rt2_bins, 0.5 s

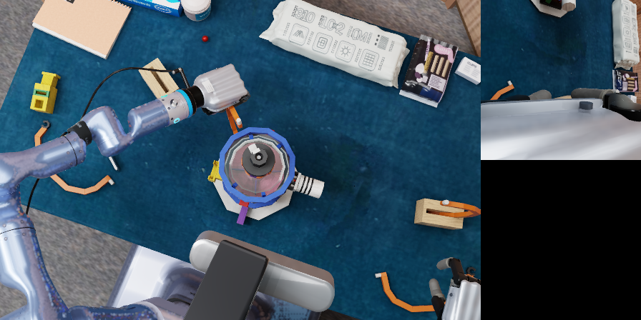R 308 -385 284, 39 51 -76, 88 1 47, 23, tips -23 85 132, -28 125 132, -29 84 76, -47 87 73, -63 88 64. L 510 118 152, -20 -24 -95, 73 -68 2, 9, tips 31 92 130, 36 121 128, 36 85 76, 53 87 71, 71 91 66. Camera 214 -22 1363, 16 6 -99, 35 -94 0

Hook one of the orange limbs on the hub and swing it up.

0 128 128 128 128 128 128 180 128 128 128 128 128 128 128 128 128 128 128 128 128 128 128 119 119 140 149 108 126 255 128 128 128 128 128 128 128 128 128 128 128 128 128 128 128
